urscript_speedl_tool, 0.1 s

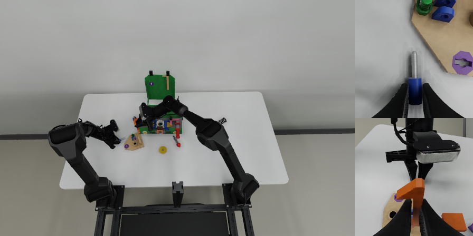R -201 837 446, -81 53 -24, -29 0 96, 7. L -335 977 412, 38 92 10, 51 -11 -85, 12. Camera 991, 1 87 50, 100 -1 0

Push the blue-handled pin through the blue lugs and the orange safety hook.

speedl(in_tool([-0.058, 0.033, -0.231, -0.42, -0.19, 0.27]), a=5) # right
rq_move(255) # right
speedl(in_tool([-0.003, -0.003, -0.003, 0.00, 0.00, 0.00]), a=5) # left
rq_move(255) # left
